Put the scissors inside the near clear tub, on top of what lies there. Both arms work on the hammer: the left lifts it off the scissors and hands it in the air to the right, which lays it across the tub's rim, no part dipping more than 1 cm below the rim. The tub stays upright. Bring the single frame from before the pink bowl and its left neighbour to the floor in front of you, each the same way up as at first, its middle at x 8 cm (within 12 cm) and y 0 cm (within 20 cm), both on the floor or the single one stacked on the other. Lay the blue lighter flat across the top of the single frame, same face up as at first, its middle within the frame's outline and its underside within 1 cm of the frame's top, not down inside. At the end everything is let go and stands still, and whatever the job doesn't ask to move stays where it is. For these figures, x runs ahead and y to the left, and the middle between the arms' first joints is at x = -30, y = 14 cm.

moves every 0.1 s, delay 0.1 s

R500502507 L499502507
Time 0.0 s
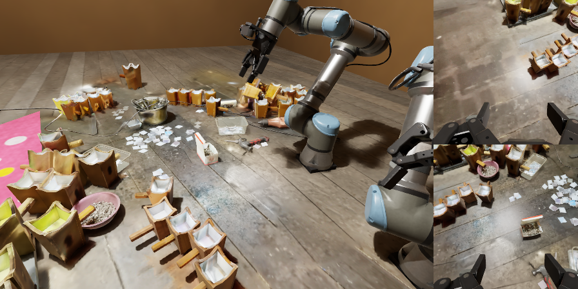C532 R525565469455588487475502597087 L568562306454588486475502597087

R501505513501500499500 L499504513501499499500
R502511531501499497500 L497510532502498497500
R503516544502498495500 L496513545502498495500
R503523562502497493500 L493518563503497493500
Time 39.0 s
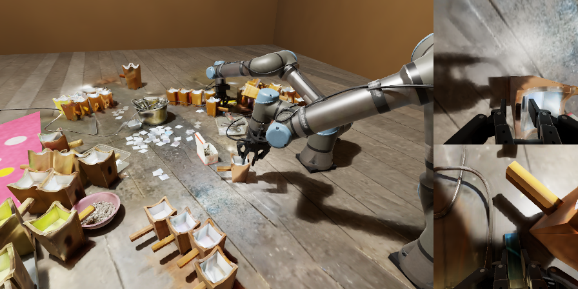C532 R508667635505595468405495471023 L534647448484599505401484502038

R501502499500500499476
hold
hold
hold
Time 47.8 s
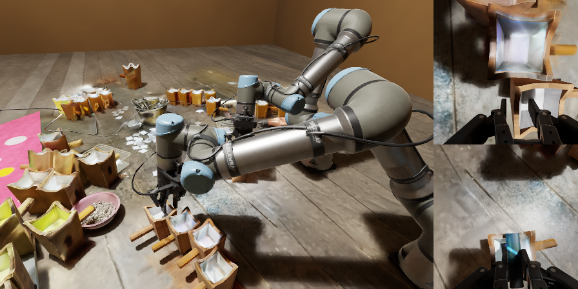C532 R525640448492595468401495510023 L462648384490599493423488437038

R500500500500500499514 L500501500500500500462
R500499500500500499514 L500500500500500500462
R500499500500500500514 L500500500500500500462
R500499500500500500507 L500500500500500500478
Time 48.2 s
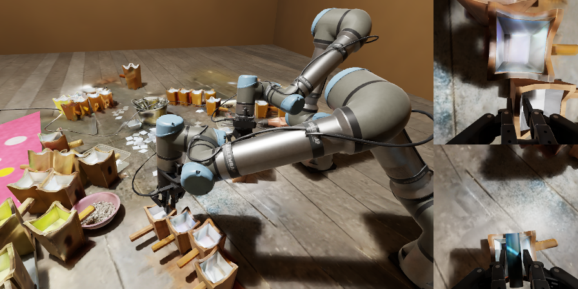C532 R525640448493595468401496510037 L461648384490599493423488437009

L500499500500500500491
L500499500500500500491
L500500500500500500491
hold
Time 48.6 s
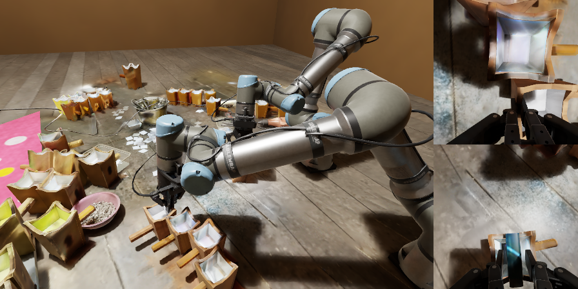C532 R525639448493595468401496510036 L462648384490599493423488437009

hold
R500496501 L500496501
R501492503 L500493501
R502480508 L506489510
R502471512 L511485519
R501462522500500501540 L518484530
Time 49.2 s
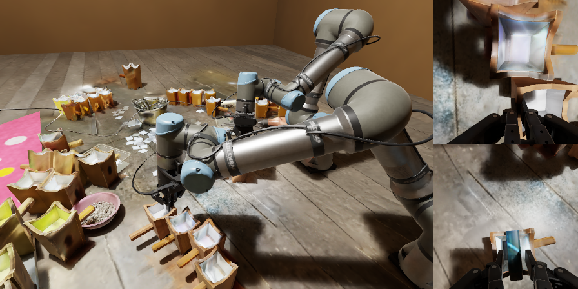C532 R526634451493595469401496510036 L463646387490599493423488437009

R500459531500500501540 L520484533
R498457545500500501540 L525485537
R497456554499500500537 L528485538
R497457559500500500525 L539488535
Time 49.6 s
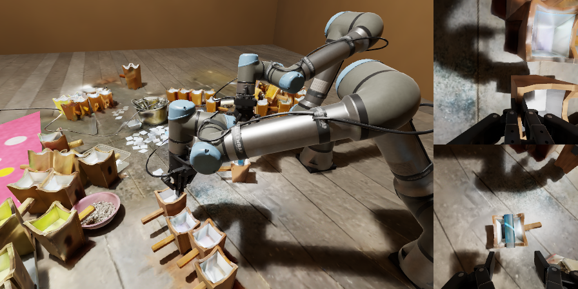C532 R526619465493595468401496510075 L472641400490599493423488437009

R497458558500500500512 L547490531
R497465549 L559495521
R497471541 L565499513
R499483526 L572502504
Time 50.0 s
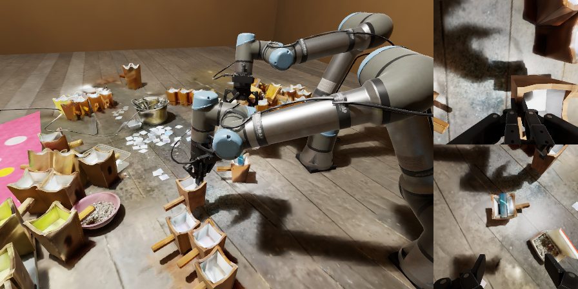C532 R524605484493595468401496510087 L491640408491599493423488437009

R499488517 L574503501
R500496506 L576504498
R500498502 L576505498
L570504499
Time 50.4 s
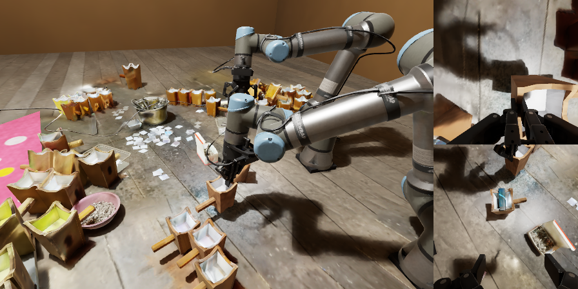C532 R524602488493595468401496510087 L519642408491599493423488437009

L564503499
L547502499
L536502499
L517500500
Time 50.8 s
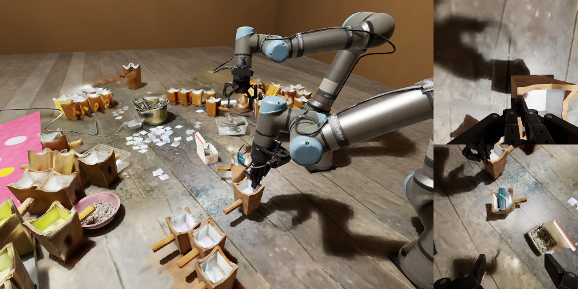C532 R524602488493595468401496510087 L538643408490599493423488437009

L509499501
hold
hold
hold
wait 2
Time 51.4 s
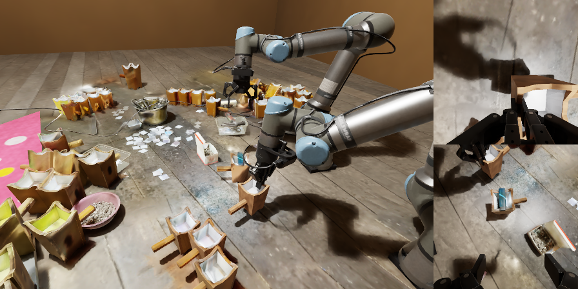C532 R524602488493595468401496510087 L540643408490599493423488437009

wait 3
L500505500
L500510500
L499514500
L500514500
L500510500
